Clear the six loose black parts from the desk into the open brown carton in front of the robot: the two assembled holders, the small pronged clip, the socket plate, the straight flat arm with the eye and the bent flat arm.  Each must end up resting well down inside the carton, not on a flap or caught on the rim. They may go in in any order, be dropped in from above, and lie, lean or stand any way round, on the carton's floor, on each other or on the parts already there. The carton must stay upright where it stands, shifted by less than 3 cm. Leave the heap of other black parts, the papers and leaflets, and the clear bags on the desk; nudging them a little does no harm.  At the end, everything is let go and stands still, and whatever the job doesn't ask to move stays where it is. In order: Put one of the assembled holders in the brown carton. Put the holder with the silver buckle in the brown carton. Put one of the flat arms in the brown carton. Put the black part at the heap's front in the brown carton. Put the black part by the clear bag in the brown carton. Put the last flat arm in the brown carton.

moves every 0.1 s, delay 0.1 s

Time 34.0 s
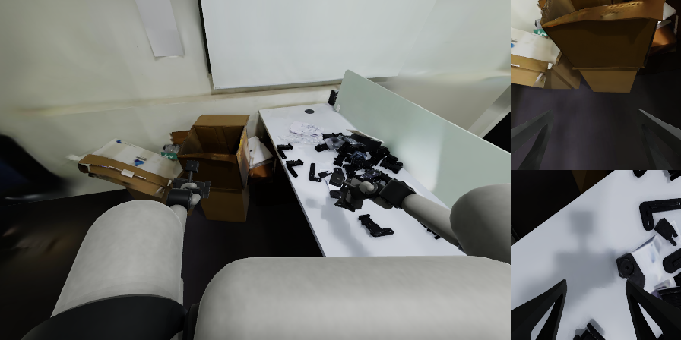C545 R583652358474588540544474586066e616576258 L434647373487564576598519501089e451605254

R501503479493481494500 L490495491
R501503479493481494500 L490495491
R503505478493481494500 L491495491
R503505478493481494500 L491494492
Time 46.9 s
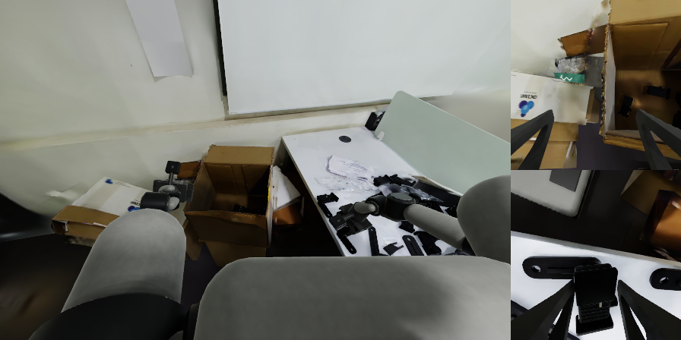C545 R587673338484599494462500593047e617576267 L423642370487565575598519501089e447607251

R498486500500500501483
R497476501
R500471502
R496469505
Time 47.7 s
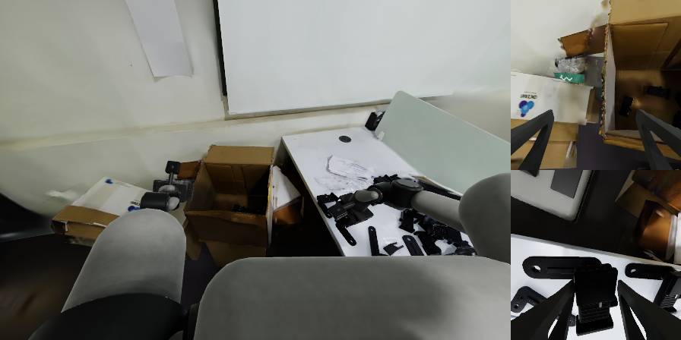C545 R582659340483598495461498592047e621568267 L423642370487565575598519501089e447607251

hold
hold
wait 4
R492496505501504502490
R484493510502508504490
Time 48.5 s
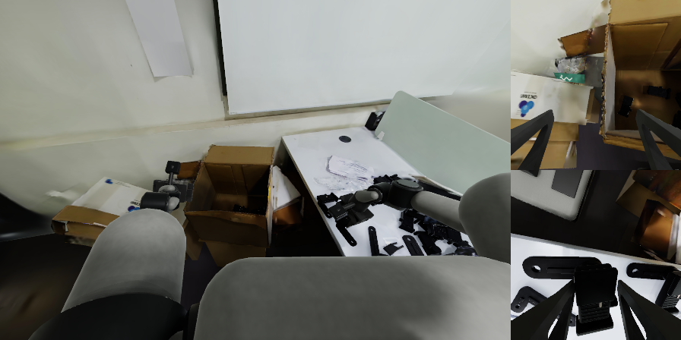C545 R582659340483598494463499593047e621568267 L423642370487565575598519501089e447607251

R474489515504510507490
R466487518504512509490
R465486520505513509490
R466486521505513509490
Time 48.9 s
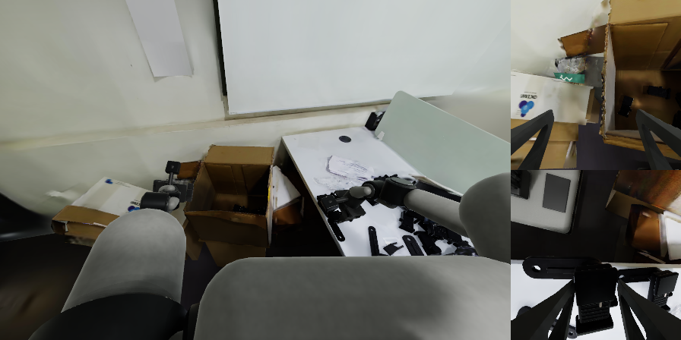C545 R574656344475597499479495598047e619571267 L423642370487565575598519501089e447607251

R466487521505513509490
R467488520505513508490
R465488520505513509490
R464488520505513509490
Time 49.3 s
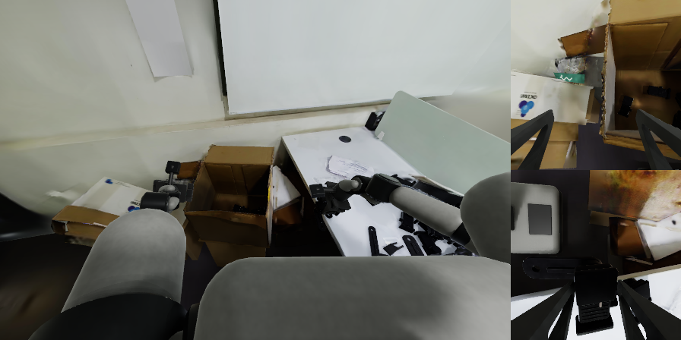C545 R562651351466593509499490599047e616577269 L423642370487565575598519501089e447607251

R465489520505513509490
R465489520505513509490
R465490520505513509490
R464490520505513509490
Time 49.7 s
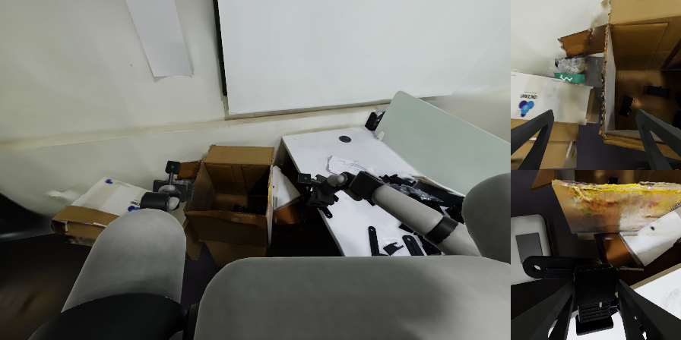C545 R550648359459589522519485597047e609585271 L423642370487565575598519501089e447607251

R464491519505513509490
R464492519504513509490
R466493520504513509490
R467493520505513509490
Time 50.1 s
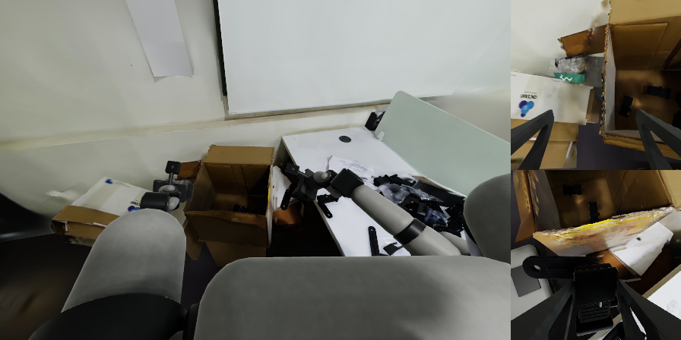C545 R536645366454582534539484591047e599594273 L423642370487565575598519501089e447607251

R467494519505514508490
R467494519504514508490
R466493520504514508490
R467493521505514508490
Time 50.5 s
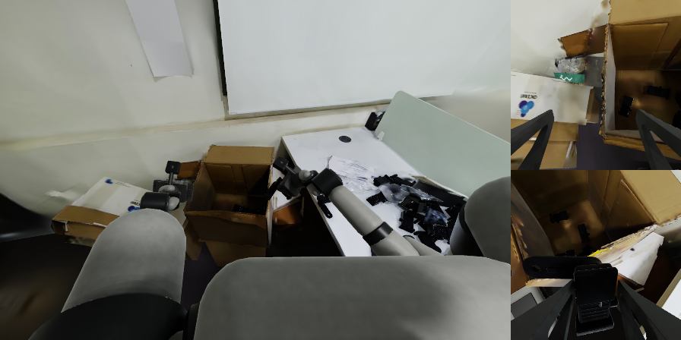C545 R524643374453575546557486581047e585602274 L423642370487565575598519501089e447607251

R467494520505514508490
R466495519504514509490
R467494520504514509490
R467493520505514509490
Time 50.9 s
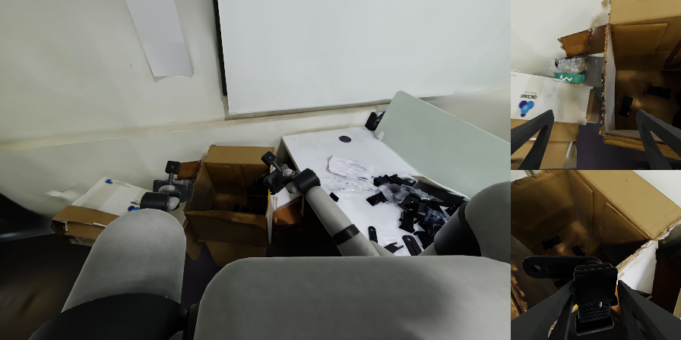C545 R511643381455568558573490568047e568607275 L423642370487565575598519501089e447607251

R470492520505513508490
R475493518504511507490
R481494515503509505490
R487494513503508504526
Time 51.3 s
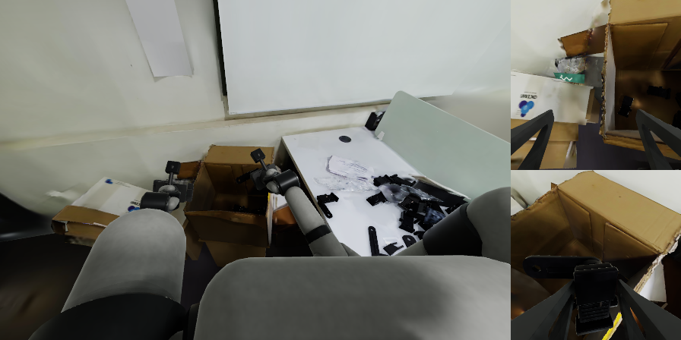C545 R500643387458562567583496555047e553607277 L423642370487565575598519501089e447607251

R489494511503507503526
R492495509503506503520
R494499506502505502500
R497501505501505501500
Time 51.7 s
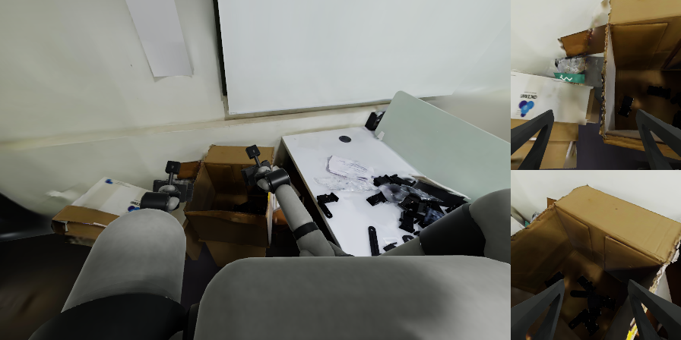C545 R494640390461558572587499549071e546606278 L423642370487565575598519501089e447607251

R496500505501505501500
R496498506502505502500
R497498506502504502500
R499500504501503501500
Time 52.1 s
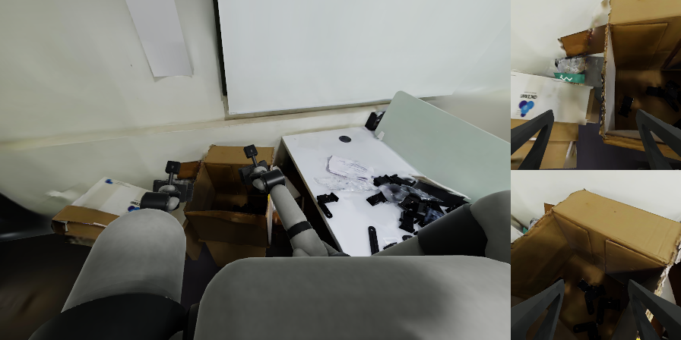C545 R492640392462556574589501545071e543605278 L423642370487565575598519501089e447607251

R501500502
R502499502
R503499502
R503499501
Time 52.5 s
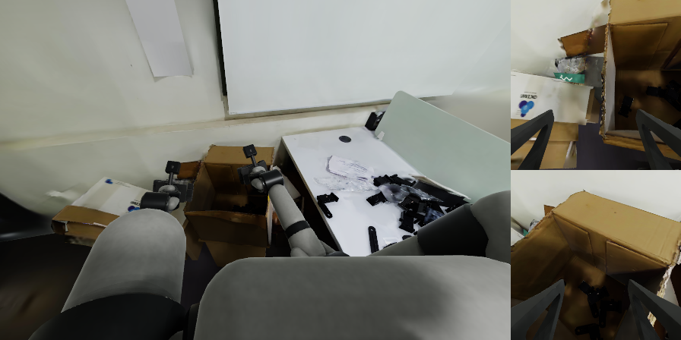C545 R491641392463556574590501544071e541605279 L423642370487565575598519501089e447607251

R503499501
R502500501
hold
hold
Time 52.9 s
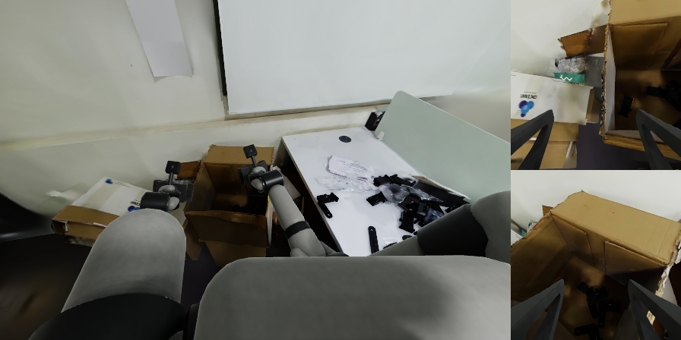C545 R492641393464555575590501543071e542605279 L423642370487565575598519501089e447607251

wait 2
R509501498499496497500
R517502496498492495500
R528504493497487492500
R533505492496484491500
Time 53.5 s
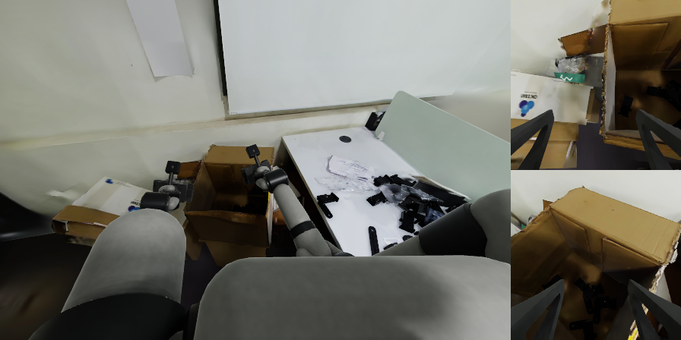C545 R496641392461558572587498549071e547605279 L423642370487565575598519501089e447607251

R536506492496484490495
R536505491495484490495
R536505491495483490500
R536504492496483490500
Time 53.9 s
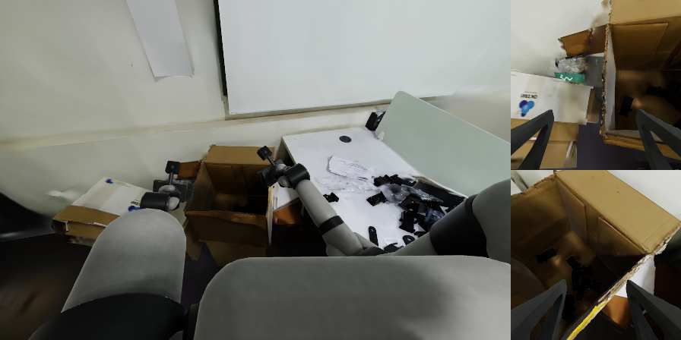C545 R510643389455567559574490567067e564604281 L423642370487565575598519501089e447607251

R535505491496484490500
R534504491496483490500
R534503491496483491500
R536503492495484490500
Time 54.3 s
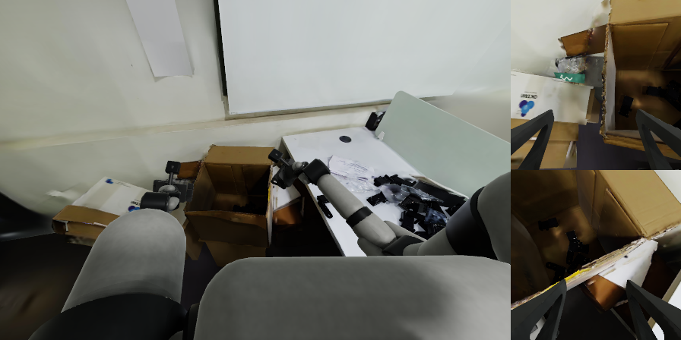C545 R524645386453576545554485582067e580598284 L423642370487565575598519501089e447607251

R537505490495484490500
R537505490495483490500
R539506491495484490500
R539506491495485490500
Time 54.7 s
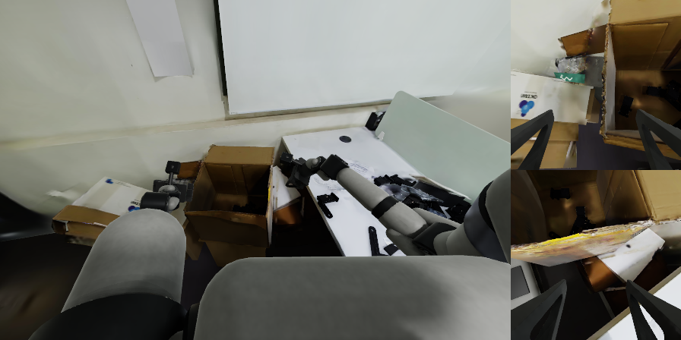C545 R537647383455584530532484593067e592589287 L423642370487565575598519501089e447607251

R538506491495484490500
R538507491495484489500
R538508491496485489500
R537508491496484490500
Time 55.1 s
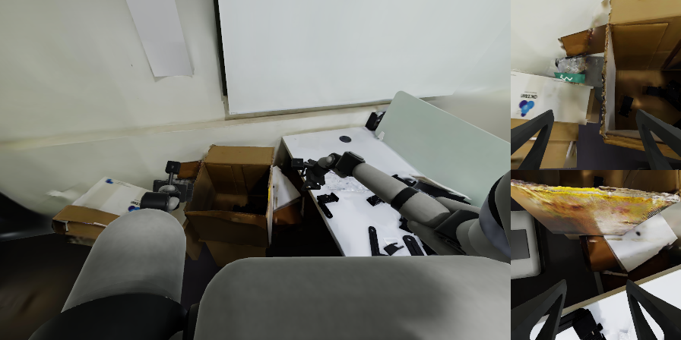C545 R551650380462591516508486599067e599581289 L423642370487565575598519501089e447607251

R537510490495484490500
R535510492495486490500
R522506495496491494500
R517505495497493495500
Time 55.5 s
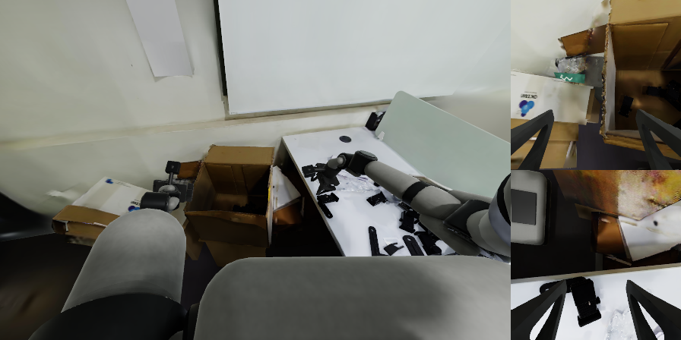C545 R565654377471596505486491599067e601577291 L423642370487565575598519501089e447607251

R516505495497492495500
R516505495497493495500
R512504496497494496500
R508502498498495497500
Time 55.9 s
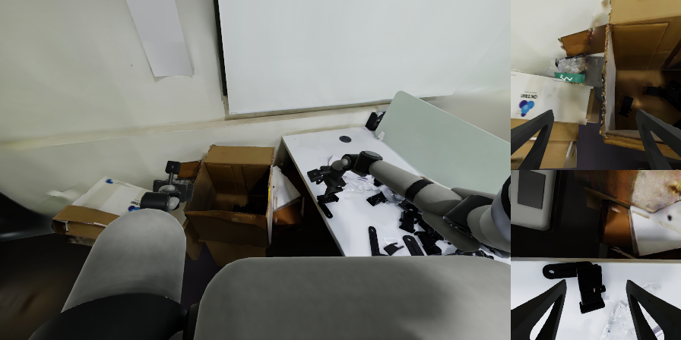C545 R571657375477597500476495597067e600575292 L423642370487565575598519501089e447607251

R507502498498496498500
R507501498498497498500
R507502498498497497500
R507500499499496497500
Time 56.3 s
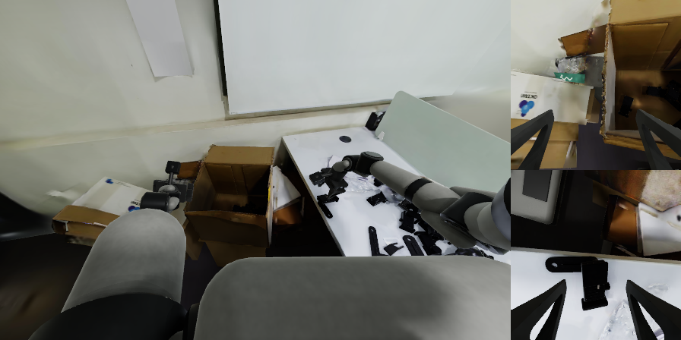C545 R574659374481598497471497596067e600575293 L423642370487565575598519501089e447607251

R506500499499496498500
R505499499
R503499499
R501498500
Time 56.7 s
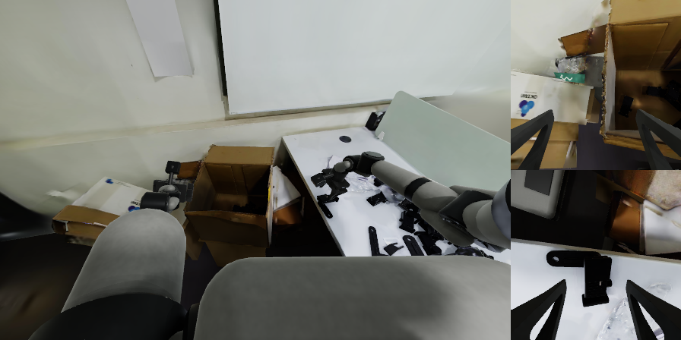C545 R576660374483598496467498594067e599574294 L423642370487565575598519501089e447607251

R501498500
R501498500
R501498500
R501498500
hold
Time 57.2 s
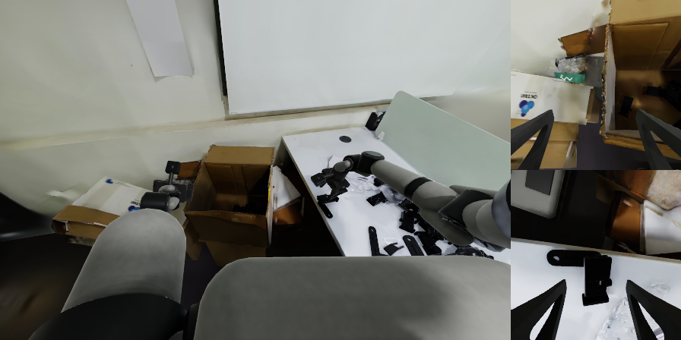C545 R576659374483598495467499594067e599574294 L423642370487565575598519501089e447607251

hold
hold
R501510502
R502521504500501500500
R498531502
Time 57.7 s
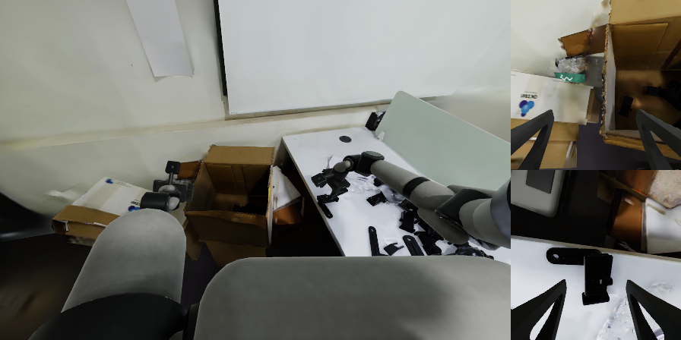C545 R577662374484599494467500594067e597575295 L423642370487565575598519501089e447607251

R493535502
R491527501
R491514500500500502463
R492503505502500502463
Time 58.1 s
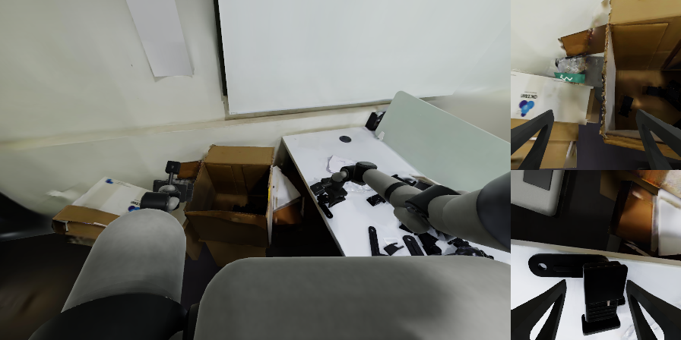C545 R578674373484599493468501595059e588578300 L423642370487565575598519501089e447607251

R496500504502500501478
R498501502501500500483
R498492502501501500483
R498484501501501501483
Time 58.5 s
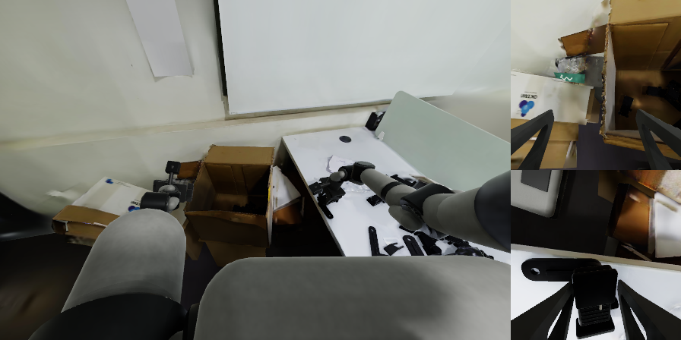C545 R576674374483598494468501595047e587578300 L423642370487565575598519501089e447607251

R500474503
R507471502
R500471501
R493472502
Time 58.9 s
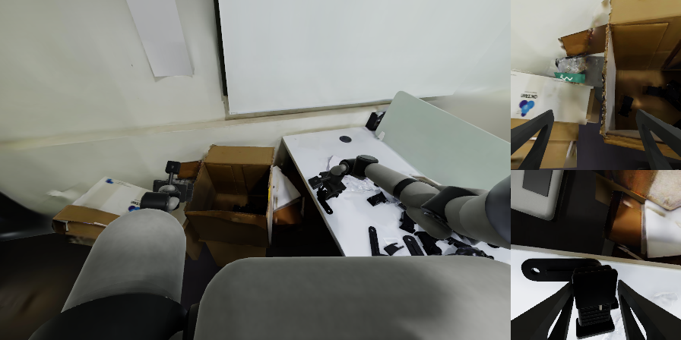C545 R574664375482598495468499595047e594575297 L423642370487565575598519501089e447607251

R495483502
R501494501
R504501499
R503501499
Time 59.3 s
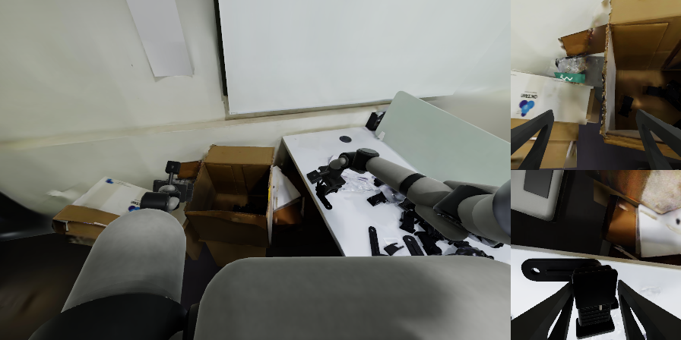C545 R572658376482598496467498594047e597573296 L423642370487565575598519501089e447607251

R501501499
hold
hold
hold
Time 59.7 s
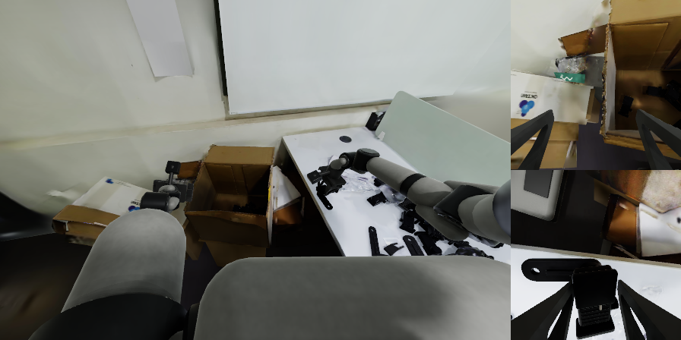C545 R572658376482598496468499595047e597573296 L423642370487565575598519501089e447607251

hold
R491497501500504501490
R481494503501507502490
R469490506502510504490
R465489508502512505490
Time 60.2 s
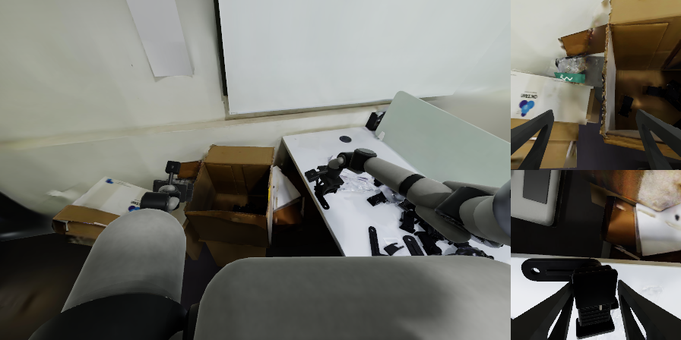C545 R569657376481598497476499597047e598574295 L423642370487565575598519501089e447607251

R464489509502513505490
R461489510503513506490
R459489509503512506490
R460490509503512505490
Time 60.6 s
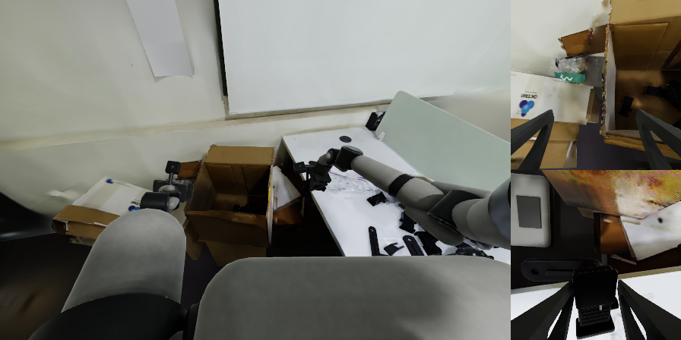C545 R556653379475597502496497600047e595576295 L423642370487565575598519501089e447607251

R459490510503513505490
R458490510503513506490
R458491510503513506490
R459492510503513506490
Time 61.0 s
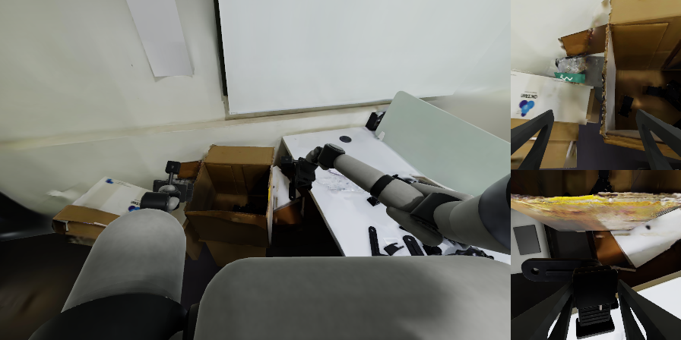C545 R542650382470595510516495599047e589580297 L423642370487565575598519501089e447607251

R458492510503513506490
R458492510503513506490
R458492511503513506490
R459492511503513505490
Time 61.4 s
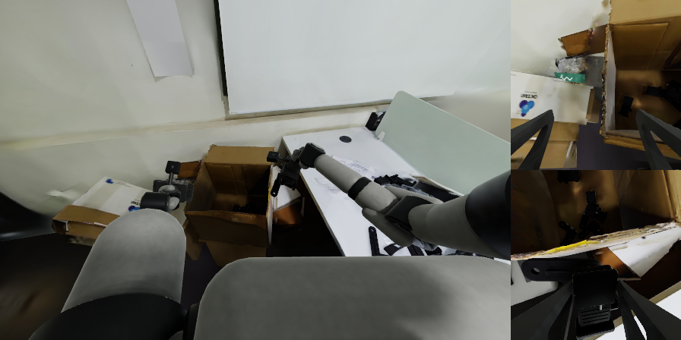C545 R526648384466592518535495594047e579585298 L423642370487565575598519501089e447607251

R461494510503514505490
R460494510503514505490
R461495510502514505490
R460494510503513505490
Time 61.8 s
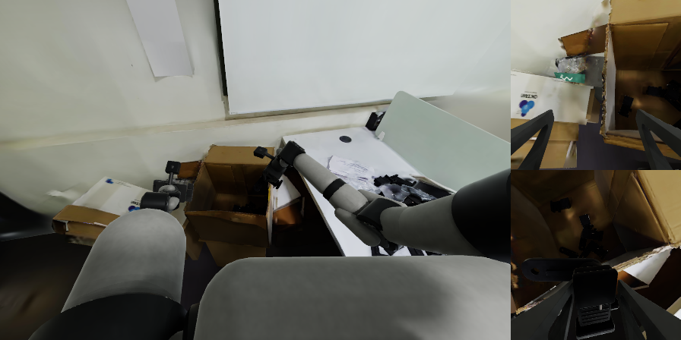C545 R512647388464590526553496585047e565588299 L423642370487565575598519501089e447607251

R462494510503512505490
R467495508502511504490
R475495507502509503490
R479495506502507503526
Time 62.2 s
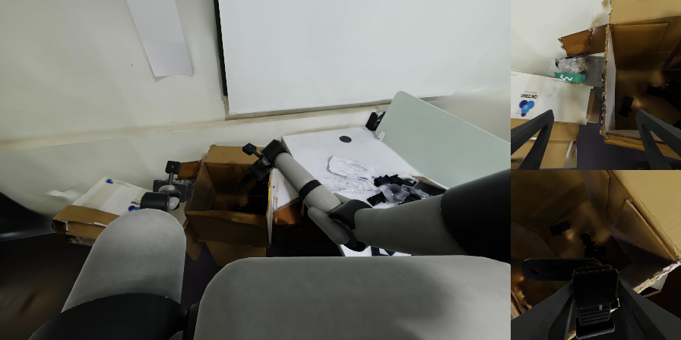C545 R499646391464587534567498575047e552589300 L423642370487565575598519501089e447607251

R484497505502506502526
R487497505502505501520
R489498503501504501500
R492498504501504501500
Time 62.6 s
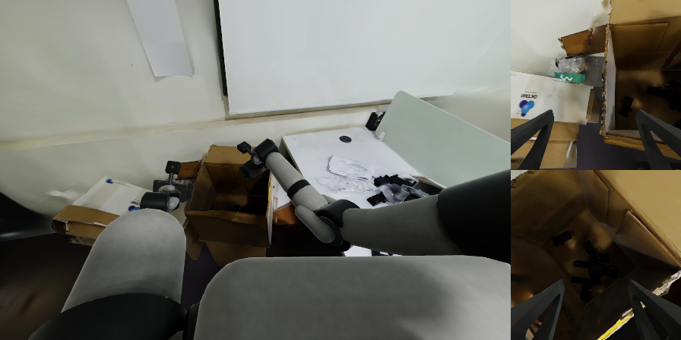C545 R493646392464586537572500569072e545588299 L423642370487565575598519501089e447607251

R492498504502503501500
R492498504502503501500
R492499503501503500500
R494498503
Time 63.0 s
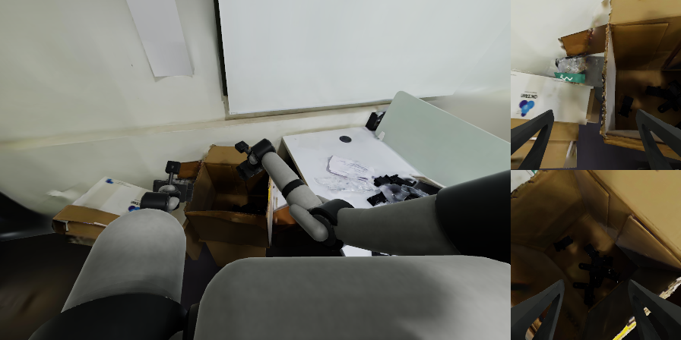C545 R490646392465585539575501566072e541587299 L423642370487565575598519501089e447607251

R496497503
R500497504
R502499504
R501498504
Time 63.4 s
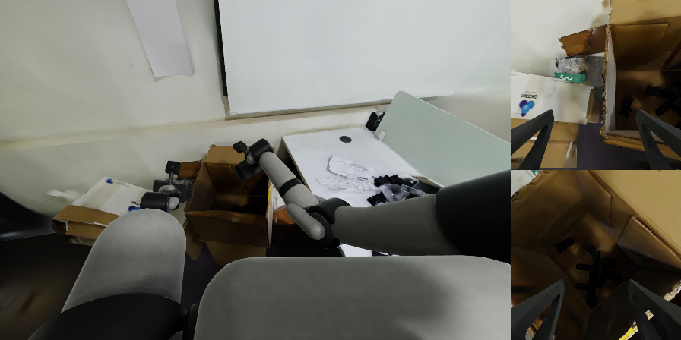C545 R488646392465585539576502565072e540587300 L423642370487565575598519501089e447607251

R501498503
R499497502
R500498502
R500499501
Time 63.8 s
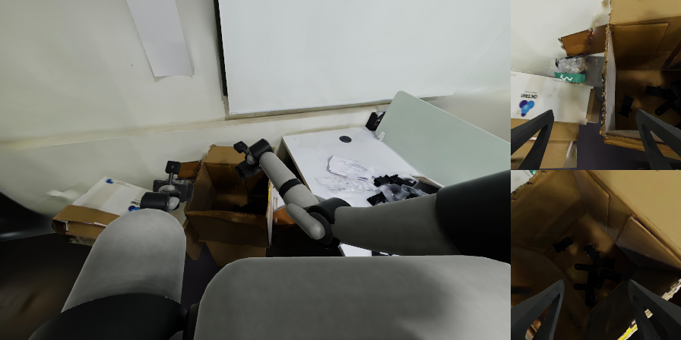C545 R489646392465585540576501565072e540587300 L423642370487565575598519501089e447607251

R500499501
hold
R508500496501497499500
R516501492501493498500
R527505485500488497500
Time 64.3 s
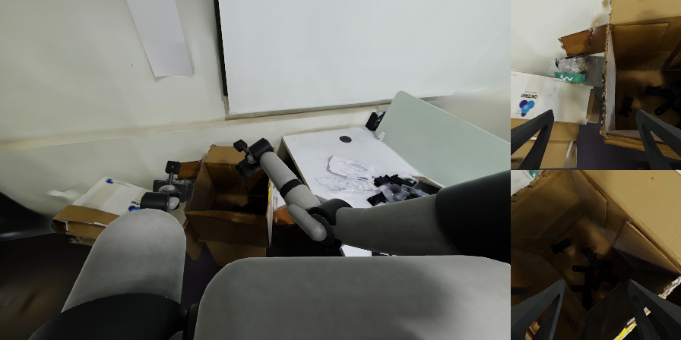C545 R490643393465584542574498567072e543588299 L423642370487565575598519501089e447607251

R535512479498486495500
R540511480499485494480
R539508481499485494480
R536505482500485494490
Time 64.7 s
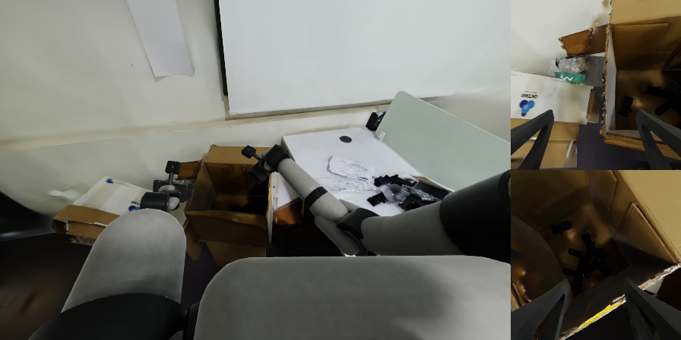C545 R501646386462586535559493581056e559593296 L423642370487565575598519501089e447607251

R535505482500485494500
R535505481500484495500
R536505481500484495500
R537506481500485494500
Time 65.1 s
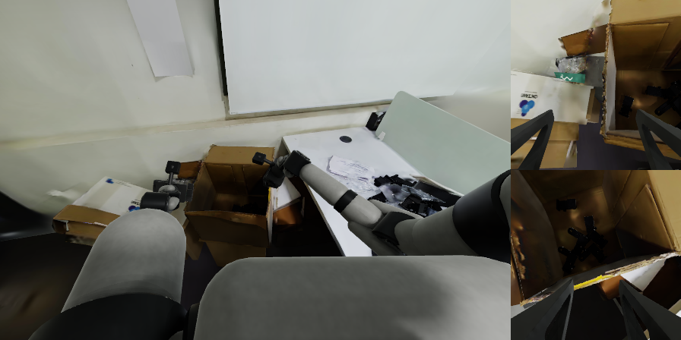C545 R514646380461588529539487591051e577591293 L423642370487565575598519501089e447607251

R536506480499485494500
R535505480499484495500
R536505480500484495500
R536505479499485494500
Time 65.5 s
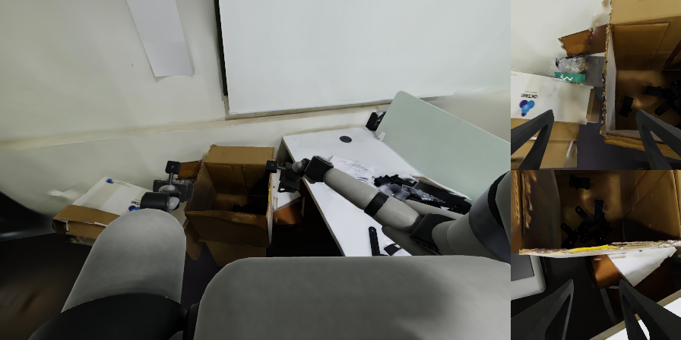C545 R527647374462590523516482597051e592586289 L423642370487565575598519501089e447607251

R535506478499485494500
R534504480499485494500
R536505480499485494500
R535504480499485494500
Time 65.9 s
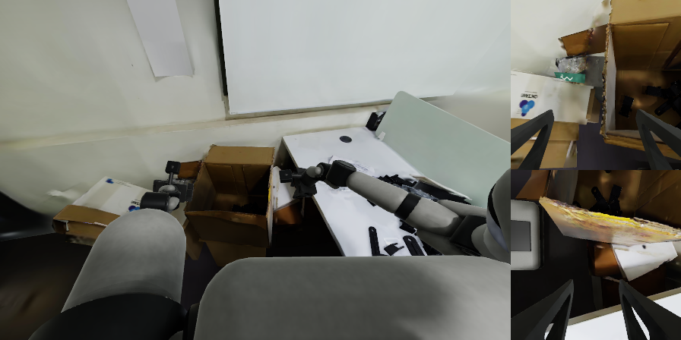C545 R540649367465592516493480598051e603579285 L423642370487565575598519501089e447607251

R536505480499485494500
R536504480500485494500
R537504480500485494500
R537504480500485494500
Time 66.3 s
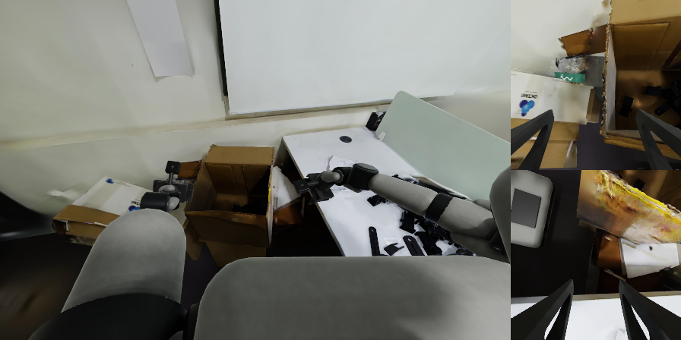C545 R552650360468594510470480593051e611572281 L423642370487565575598519501089e447607251

R537504481500485494500
R538505482500485493500
R539505483500486493500
R538504483500486494500
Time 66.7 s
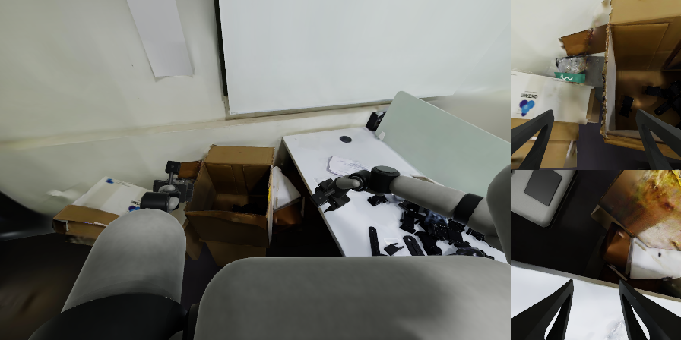C545 R564652352473596504448482583051e616566277 L423642370487565575598519501089e447607251

R538504484501486494500
R538504485502486494500
R536504484502486494500
R537505484501486494500
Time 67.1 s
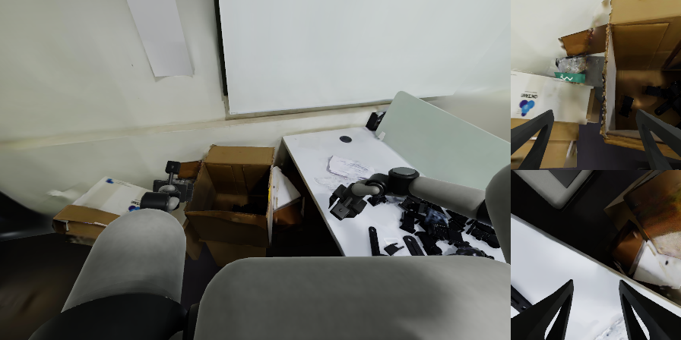C545 R578654345479598501429484569051e619561275 L423642370487565575598519501089e447607251

R537506483500486494500
R536508482500486495500
R534508482501486495500
R535509482501486494500
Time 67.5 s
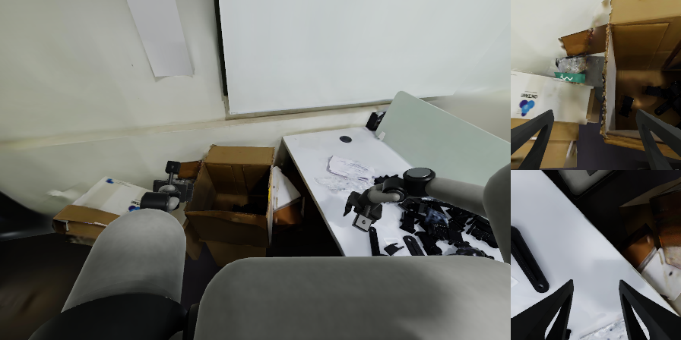C545 R591656339486599500415488551051e621558273 L423642370487565575598519501089e447607251

R535509482500486494500
R532509483500487495500
R527508485500490496500
R522506487500492497500
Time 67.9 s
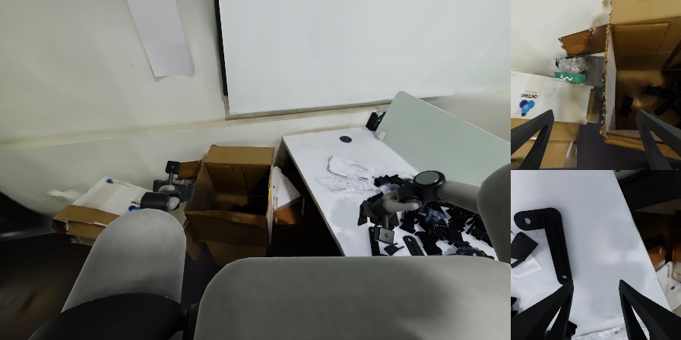C545 R603659334494600500406494533051e622557271 L423642370487565575598519501089e447607251

R514504492500496498500
R512503494500496498500
R512503494500495498500
R512503493500496498500
